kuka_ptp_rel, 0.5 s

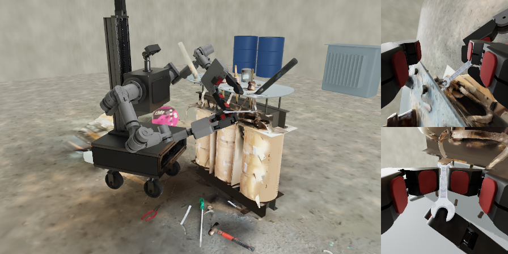R joints -49 62 8 -104 -74 57 -68, 653 -128 694, 85 37 36, -40 91 2, 2. L joints -40 98 15 -56 73 -41 -140, 626 -165 782, 65 -58 -49, -54 10 -83, 106. Camera 945 -1737 1199, -32 88 -34, 94 34 0

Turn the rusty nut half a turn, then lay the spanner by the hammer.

R: PTP_REL {A1 -1.45, A2 3.57, A3 0.72, A4 0.24, A5 1.18, A6 2.96, A7 -5.22}
R: GRIP(0.0)
L: PTP_REL {A1 0.19, A2 0.15, A3 -2.04, A4 -0.02, A5 2.38, A6 -2.39, A7 -0.12}
